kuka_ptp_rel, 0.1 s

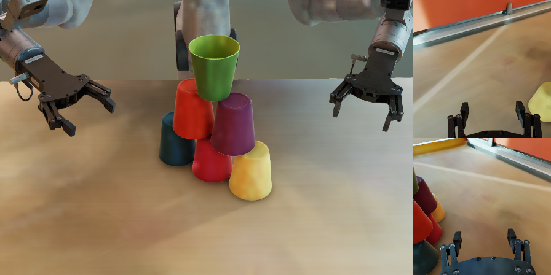R joints -3 24 15 -107 7 26 64, 459 -193 168, 61 72 -33, 77 -63 5, 70. L joints 11 12 -20 -119 0 35 -50, 451 232 152, 82 -46 -33, -49 -87 0, 70. Camera 985 -29 556, -77 2 -64, 3 100 0

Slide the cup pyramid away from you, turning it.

R: PTP_REL {A1 0.69, A2 0.79, A3 -1.23, A4 1.30, A5 0.44, A6 -0.66, A7 0.68}
L: PTP_REL {A1 0.31, A2 -0.06, A3 0.52, A4 0.23, A5 0.07, A6 -0.25, A7 -0.05}
